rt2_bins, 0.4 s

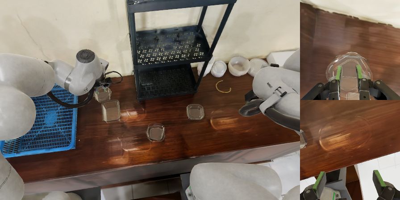R 273 -553 231, 0 0 -100, -28 -96 0, 91. L 554 135 56, 15 5 -99, 25 -97 -1, 32. Camera -15 -50 978, 45 -7 -89, -14 -99 0

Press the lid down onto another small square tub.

0 128 128 128 128 128 128 0 128 126 128 129 128 73 164
